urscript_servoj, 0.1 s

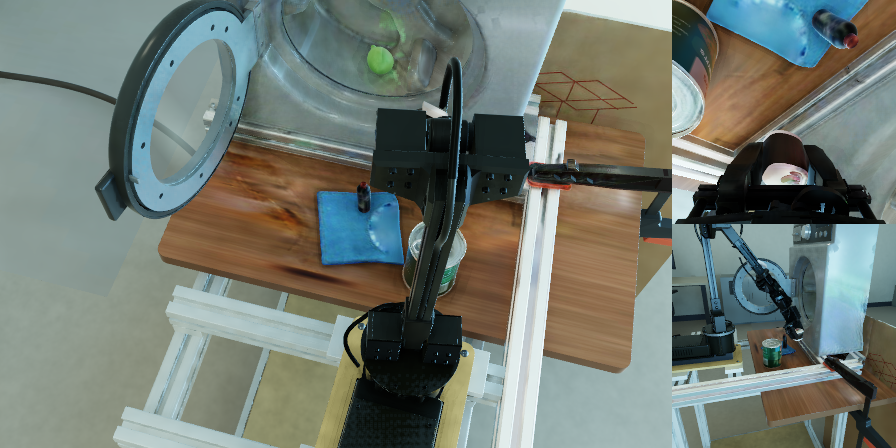R joints 12 -2 53 -43 21 92, 259 21 100, 43 -17 -89, 63 76 16, 32. Camera -293 1 861, 50 13 -86, 27 -96 1
servoj([0.2077, -0.0308, 0.9285, -0.7492, 0.3708, 1.6082])
rq_move(94)

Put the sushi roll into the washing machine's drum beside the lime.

servoj([0.3582, -0.1153, 0.8998, -0.7225, 0.2941, 1.5744])
rq_move(130)
